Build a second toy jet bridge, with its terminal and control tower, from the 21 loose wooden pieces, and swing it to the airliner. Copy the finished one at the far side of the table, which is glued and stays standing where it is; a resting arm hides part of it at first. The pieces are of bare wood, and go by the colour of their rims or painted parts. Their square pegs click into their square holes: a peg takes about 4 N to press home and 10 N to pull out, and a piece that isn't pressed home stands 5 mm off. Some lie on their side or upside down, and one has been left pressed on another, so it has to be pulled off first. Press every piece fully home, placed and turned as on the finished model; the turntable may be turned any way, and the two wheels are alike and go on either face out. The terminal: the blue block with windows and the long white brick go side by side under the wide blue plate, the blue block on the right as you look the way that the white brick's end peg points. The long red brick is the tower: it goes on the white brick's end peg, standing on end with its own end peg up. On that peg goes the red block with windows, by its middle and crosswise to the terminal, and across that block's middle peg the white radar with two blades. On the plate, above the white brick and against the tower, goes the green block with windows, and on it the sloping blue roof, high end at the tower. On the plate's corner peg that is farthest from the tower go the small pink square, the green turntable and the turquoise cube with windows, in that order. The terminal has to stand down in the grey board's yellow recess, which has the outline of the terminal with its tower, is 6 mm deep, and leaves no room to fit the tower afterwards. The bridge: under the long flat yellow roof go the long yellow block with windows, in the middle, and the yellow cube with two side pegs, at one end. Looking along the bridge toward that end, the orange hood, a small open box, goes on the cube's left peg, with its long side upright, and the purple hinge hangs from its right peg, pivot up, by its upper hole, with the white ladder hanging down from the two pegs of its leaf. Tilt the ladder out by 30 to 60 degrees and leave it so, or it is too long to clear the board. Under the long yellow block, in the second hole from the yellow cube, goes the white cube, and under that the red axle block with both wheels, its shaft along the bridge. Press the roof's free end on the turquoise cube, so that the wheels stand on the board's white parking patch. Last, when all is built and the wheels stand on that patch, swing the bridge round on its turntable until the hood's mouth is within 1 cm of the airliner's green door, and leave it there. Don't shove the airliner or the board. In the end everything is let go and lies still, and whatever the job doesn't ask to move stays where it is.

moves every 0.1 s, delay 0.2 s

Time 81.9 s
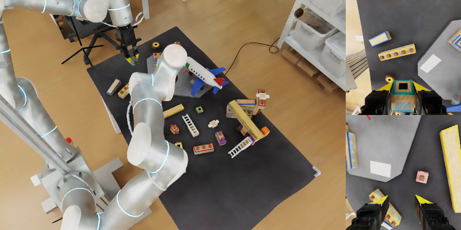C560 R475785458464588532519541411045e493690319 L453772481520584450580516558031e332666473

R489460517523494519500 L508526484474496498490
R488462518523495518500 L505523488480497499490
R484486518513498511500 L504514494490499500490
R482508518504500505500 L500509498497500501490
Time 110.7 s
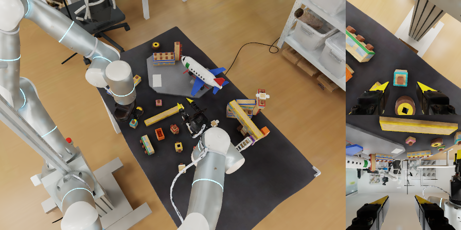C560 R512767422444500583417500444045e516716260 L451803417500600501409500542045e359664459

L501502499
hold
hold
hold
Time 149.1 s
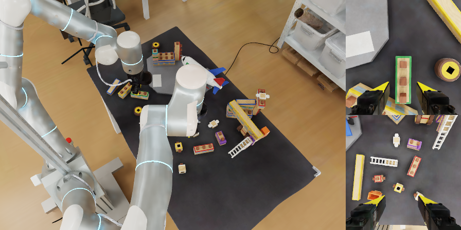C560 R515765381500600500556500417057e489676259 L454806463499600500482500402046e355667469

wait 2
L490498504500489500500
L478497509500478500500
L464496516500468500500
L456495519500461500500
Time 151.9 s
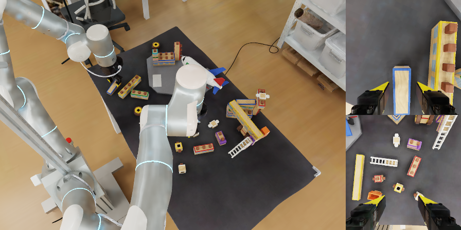C560 R515765381500600500556500417057e489676259 L420813477502600500585499447046e332663468

L499505499500501501460
L500502499500501500460
L501500499500500500468
L501500500500500500469
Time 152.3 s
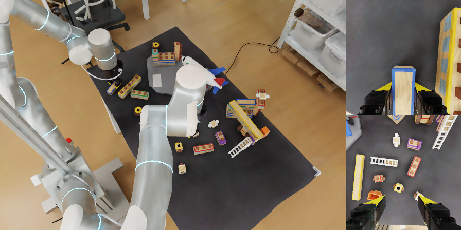C560 R515765381500600500556500417057e489676259 L419816477500600500584500446031e336664469

L501500500500500500469
L501500500500500500469
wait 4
L500483500
L500466500
L515460500500513497490
L528464498500526496490
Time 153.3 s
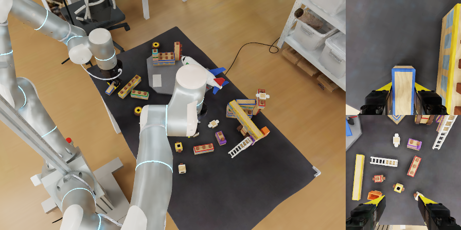C560 R515765381500600500556500417057e489676259 L417814476497600499585502447031e335663468

L534476494500534497490
L538484492501539498490
L537490492500540499490
L536492491500541499490
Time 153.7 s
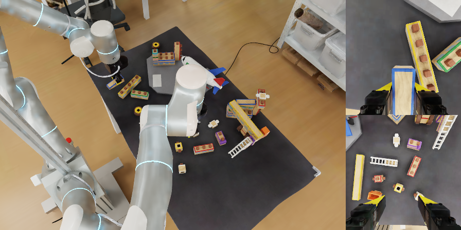C560 R515765381500600500556500417057e489676259 L428802475499600500550500413031e330663468

L536492492500540499490
L536492491500541499490
L526505495500525499490
L514518498500509499490
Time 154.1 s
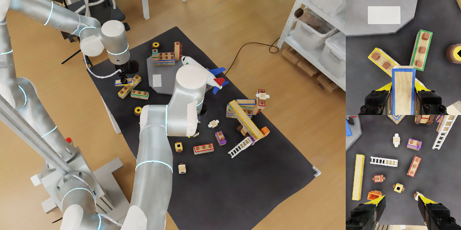C560 R515765381500600500556500417057e489676259 L441799471500600500489499401031e338665471

L501518499
L497509499
hold
hold
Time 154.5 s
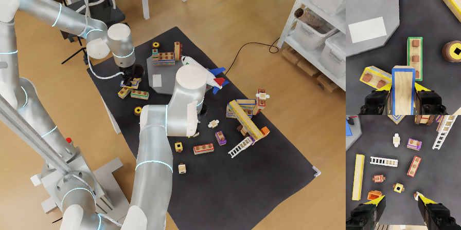C560 R515765381500600500556500417057e489676259 L444804471500600499481499402031e344667472

hold
L514501491
L527501482
L536502476
L537503475501500501490
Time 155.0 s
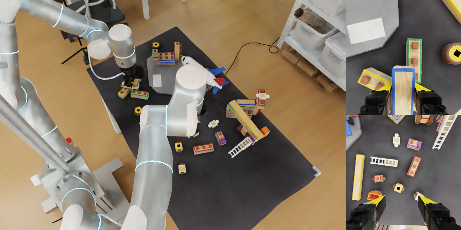C560 R515765381500600500556500417057e489676259 L448804468501600499482499402031e348667472

L523504484
L511503493
L502503499
hold
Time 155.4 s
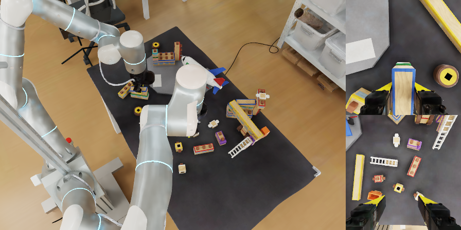C560 R515765381500600500556500417057e489676259 L457805462500600500482500402031e357668469

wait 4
L499501501
L499502500
L498502500
L498502499
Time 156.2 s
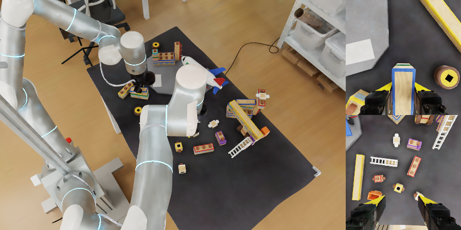C560 R515765381500600500556500417057e489676259 L458806462500600500482500402031e358668469

L499502499
L500501499
L500501500
L500500501
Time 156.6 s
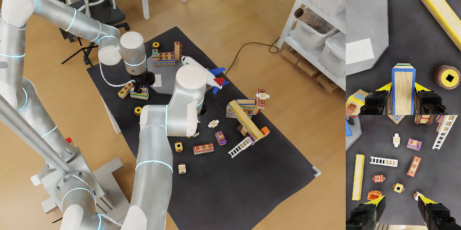C560 R515765381500600500556500417057e489676259 L458806462500600500482500402031e358669469

hold
L499500501
hold
L499500500
L500501499
L500503500
L500503500
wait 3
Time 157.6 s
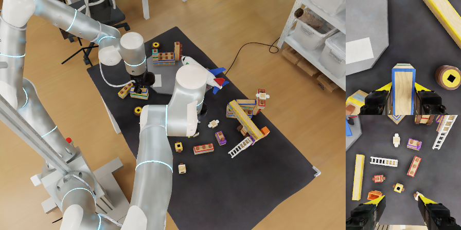C560 R515765381500600500556500417057e489676259 L457807462500600500482500402031e358669470

hold
L499503500
L497505500
L495508500499500501490
L494511500
L494509500
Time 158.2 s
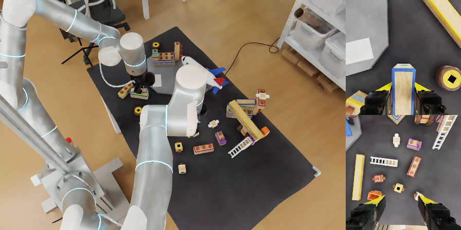C560 R515765381500600500556500417057e489676259 L458807462500600500482500402031e358669470

L495506500
L495505500
L495505500
L497503500
L499500500500501501490
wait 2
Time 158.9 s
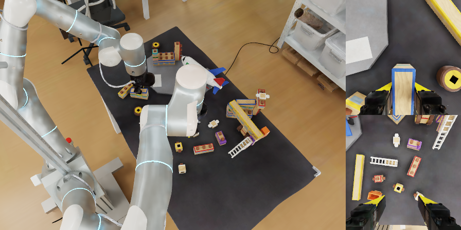C560 R515765381500600500556500417057e489676259 L457809462500600499482499402031e359669470

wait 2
L500482500
L500463500
L507436500501499497490
L510420501501499496490
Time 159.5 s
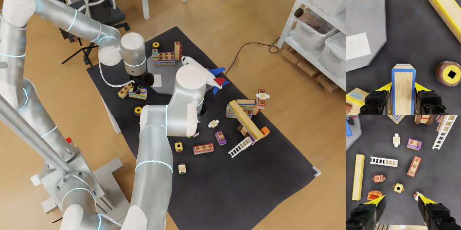C560 R515765381500600500556500417057e489676259 L455805462496600499481498402031e355668469

L512413500501500495490
L513412501500500495490
L513418505500500495490
L515423511501499495490
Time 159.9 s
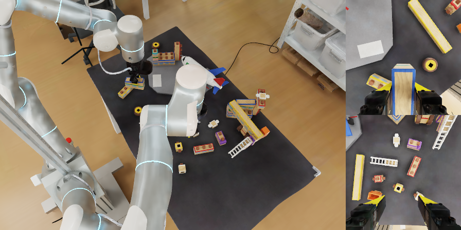C560 R515765381500600500556500417057e489676259 L454777462495600499482498402031e343663466

L524451535501497496490
L534476556501495496490
L533496570500492499490
L532502574500491500490
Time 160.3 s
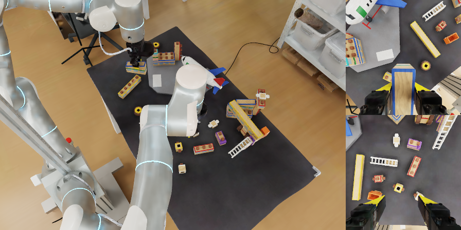C560 R515765381500600500556500417057e489676259 L460758469499600500483500401031e340662466

L533502575500491499490
L533501574500492499490
L532502574501492500490
L533502574501492500490
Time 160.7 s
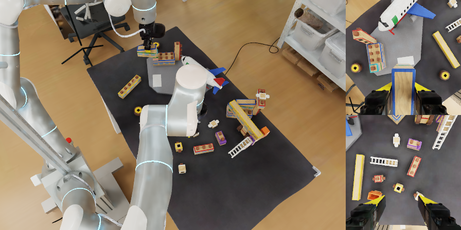C560 R515765381500600500556500417057e489676259 L473758499500600499493499400031e354668470

L534502574501492499490
L535502575501492499490
L526523555501494499490
L519545536501496499490
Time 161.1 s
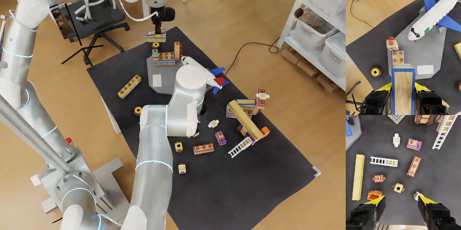C560 R515765381500600500556500417057e489676259 L485758525499600499502499400031e369678476

L505567512
L500576503
L496566497
L495552496
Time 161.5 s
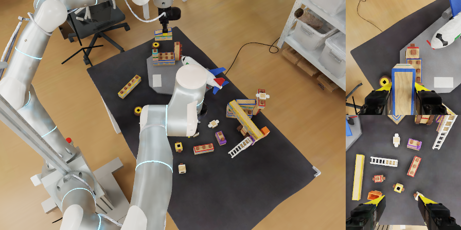C560 R515765381500600500556500417057e489676259 L490778535502600501506501400031e378688481

L499526498
L500509499
L502499500
L503496501
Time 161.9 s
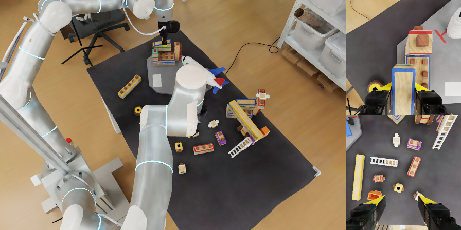C560 R515765381500600500556500417057e489676259 L488792534499600499505499400031e379692483

L502497501
L502497501
L501498500
hold
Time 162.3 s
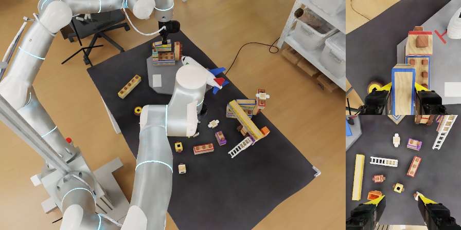C560 R515765381500600500556500417057e489676259 L489791534500600499506499400031e379692483

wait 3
L507502491
L513504481
L513506482
L508506488
L503505496
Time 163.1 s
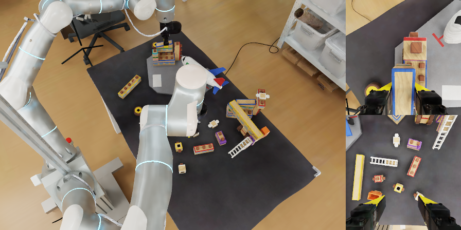C560 R515765381500600500556500417057e489676259 L492792530500600499506499400031e380692483

L502503498
L502502498
L502502499
L501502499
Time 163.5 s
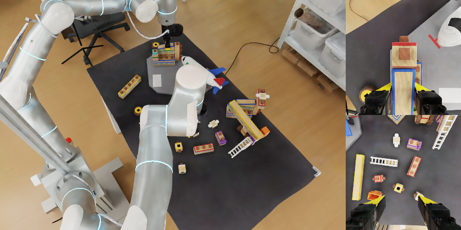C560 R515765381500600500556500417057e489676259 L493793529500600499506499400031e382692482

hold
L499502500
L499503499
L499503499500499501490
L499503499
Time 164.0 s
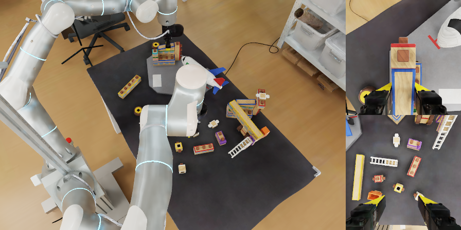C560 R515765381500600500556500417057e489676259 L494793528500600499506499400031e382693482

L500503500
L500503501
L499503501
L499503501
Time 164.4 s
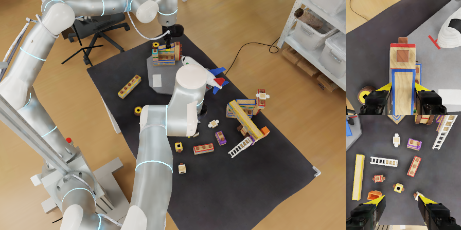C560 R515765381500600500556500417057e489676259 L494793528500600500507500400031e382693482

L498503501
L497503501
L497503501
L497502500
L498504500
L498506500
L499505500
L498505500
L499502500
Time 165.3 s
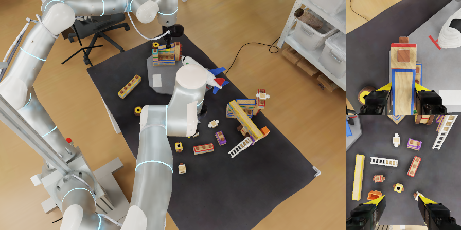C560 R515765381500600500556500417057e489676259 L494794528500600500507500400031e382693482

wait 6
L498505500
L497508499
L496512499
L495516498499500502490
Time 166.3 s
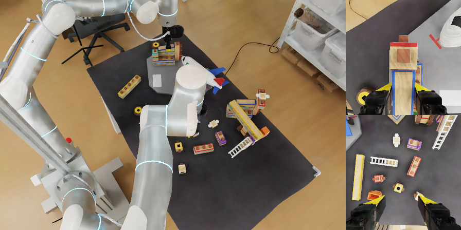C560 R515765381500600500556500417057e489676259 L494795528500600500507500400031e383693482

L495514498
L495510499
L500500500500500500490
L500500500
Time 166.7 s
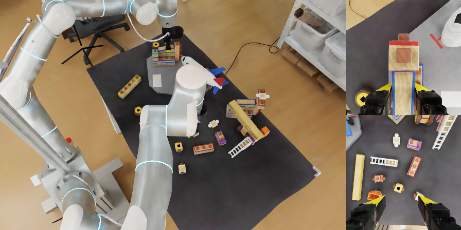C560 R515765381500600500556500417057e489676259 L494796528500600500507500400031e383693482

hold
hold
L500501500500500500516
L500501500500500500516
L500501500500500500514
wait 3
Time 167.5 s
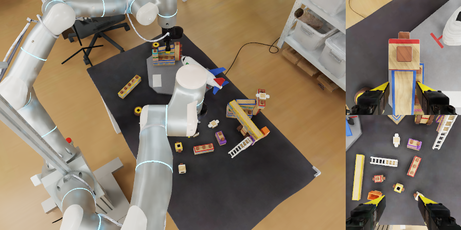C560 R515765381500600500556500417057e489676259 L493796528500600500507500400045e382693482

hold
L500487500
L500474500
L502463501
L504460502
L503474502
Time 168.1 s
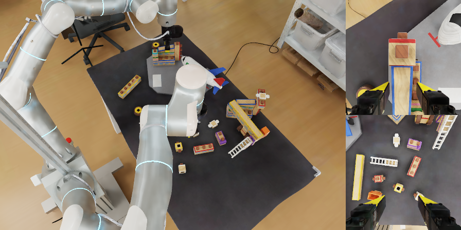C560 R515765381500600500556500417057e489676259 L493792528499600499507499400045e382692482

L503487502
L500497500
hold
hold
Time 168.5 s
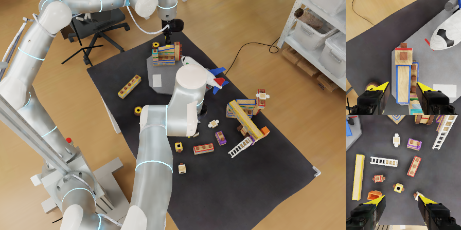C560 R515765381500600500556500417057e489676259 L494784528500600500507500400045e381690481

L504494493499502500531
L507489486498504499531
L512485482498505498518
L512484480498505498500
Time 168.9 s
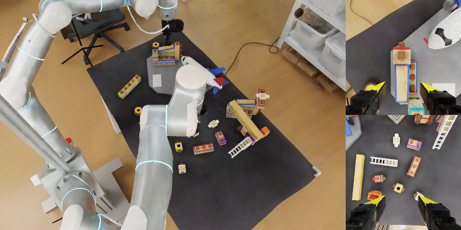C560 R515765381500600500556500417057e489676259 L494783526500600498504498400074e381690480

L519474467497509497500
L527464453495514495500
L536467441494517493500
L537476436494517493500
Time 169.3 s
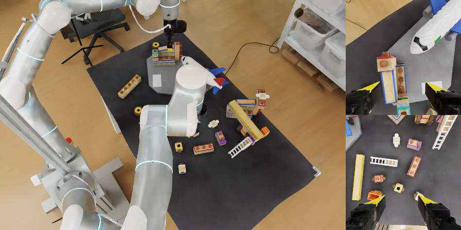C560 R515765381500600500556500417057e489676259 L499777517502600494494494400076e382689478

L536491433494517493500
L536498431494518493500
L534502429494519493500
L535502429494518493500
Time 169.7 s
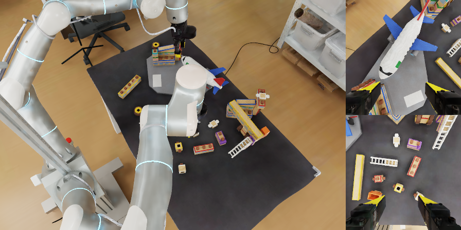C560 R515765381500600500556500417057e489676259 L514768491510598484467488406076e386689475

L535502429494518492500
L536502429495518491500
L534503429495517491500
L534504429495518491500
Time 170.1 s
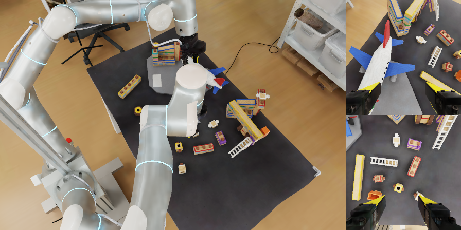C560 R515765381500600500556500417057e489676259 L528768466517595474443488419076e392693471

L525511445496513494500
L517519463497508496500
L512523475498506497500
L511524477498506497500
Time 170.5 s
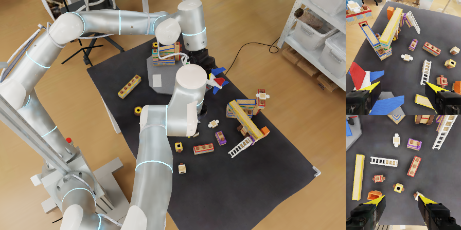C560 R515765381500600500556500417057e489676259 L539770445521592466427492432076e399698468

L510528476498506497500
L508533477498505498500
L507536479498505499500
L507536479498505498500
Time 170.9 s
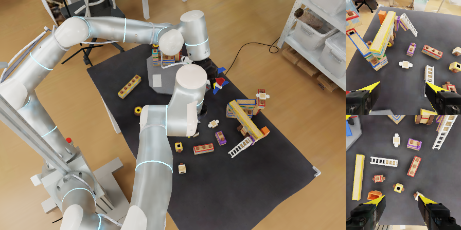C560 R515765381500600500556500417057e489676259 L543777438524590463423495437076e403703468

L508535480499504497500
L507536479499504498500
L507536478498505498500
L508536479498505498500
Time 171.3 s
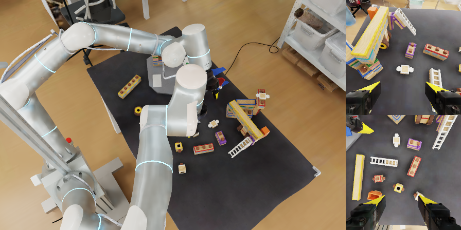C560 R515765381500600500556500417057e489676259 L547789431525588461419498442076e407710467

L508536481499504499500
L508535481499503499500
L505522487
L501512494
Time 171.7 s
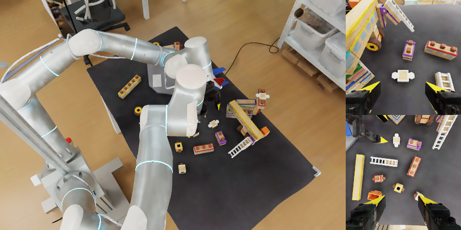C560 R515765381500600500556500417057e489676259 L551802423526587458415500448076e412718466

L501502500
L501499502
hold
hold
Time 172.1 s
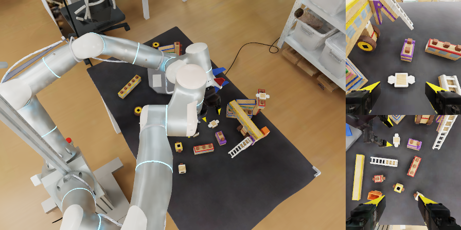C560 R515765381500600500556500417057e489676259 L551805421525587457415499448076e414722464

L506511496
L511522491500499499500
L510529486
L505530484
L503520490
L502511495
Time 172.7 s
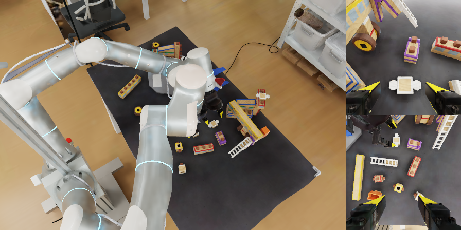C560 R515765381500600500556500417057e489676259 L555813417527586457415500447076e417726462

L501504499500500500460
L500502501500500500460
L500501501500500501460
L500501500500500501460
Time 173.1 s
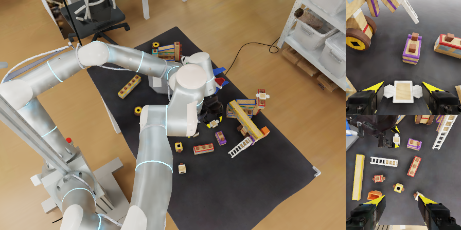C560 R515765381500600500556500417057e489676259 L556815416527586457415500447063e418729461

L500501500501499500460
L499501499
L498501498
hold
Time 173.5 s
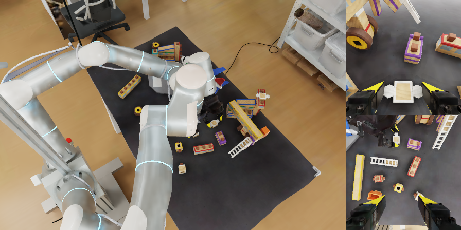C560 R515765381500600500556500417057e489676259 L556815417527587458415500447063e418729461

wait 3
R510500487 L499482500
R520500474 L499464500
R533500458 L497457487502487501490
R540501450 L494461475504473502490
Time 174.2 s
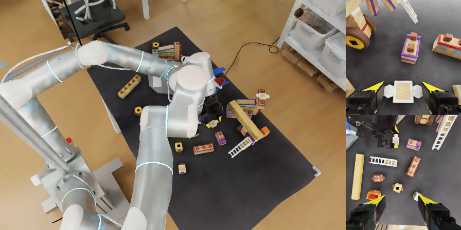C560 R518765377500600501557500418057e488677255 L554812416525587458415498447063e417724459

R543501446 L481477455505468503490
R543502445 L477486448505465503490
R542502446 L474491447505465501490
R542501446 L476490448506464498490
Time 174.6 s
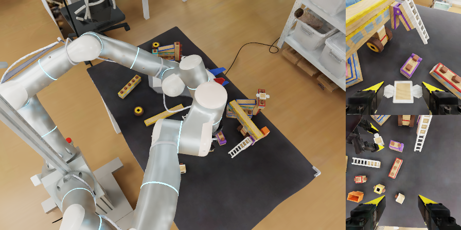C560 R533765358500600501558500418057e485679243 L551802405538589476454496411063e414708449

R543501446 L476491447505464496490
R544500446 L477490446505465494490
R535501455 L484503462506480495490
R527500465 L492514477507495496490
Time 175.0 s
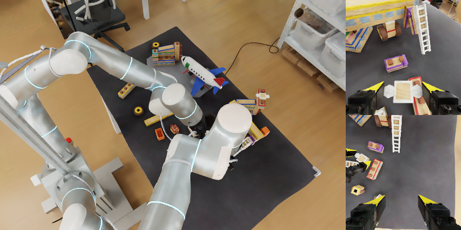C560 R549765339500600500558500419057e481682234 L542799387547588502515495401063e410694425

R514500481 L496515494503498499490
R506500492 L498508500
R502501498
R501501499 L502497499
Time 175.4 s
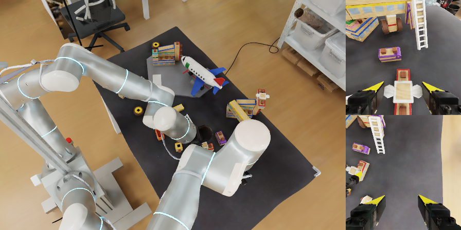C560 R555765330500600501556500417057e479683230 L540803382549587510519500402063e409692410

L502497499
L502497499
L501498499
L501498499
hold
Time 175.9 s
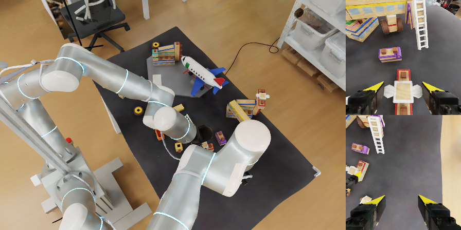C560 R556765330500600500556500417057e479683230 L540803382549587510519500402063e409692409

L501501499
L501503500
L500504500
L499505500
L499505501
L498505501
L498505501
